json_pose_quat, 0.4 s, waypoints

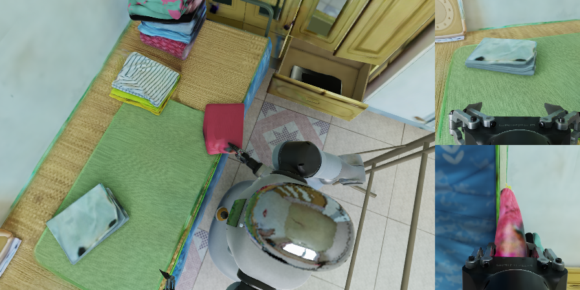R 230 -329 21, 95 -32 0, 0 0 100, 45. L 303 335 180, 79 -20 -58, -26 -97 -2, 103. Camera 144 50 1233, 11 -28 -95, -93 -37 0
{"right": {"position": [0.230, -0.329, 0.021], "rotation": [0.576, 0.572, 0.413, 0.413], "gripper": 0.045}, "left": {"position": [0.303, 0.335, 0.180], "rotation": [0.053, 0.881, -0.119, 0.456], "gripper": 0.103}}

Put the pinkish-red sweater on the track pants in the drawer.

{"right": {"position": [0.232, -0.334, 0.033], "rotation": [0.558, 0.596, 0.397, 0.419], "gripper": 0.000}}
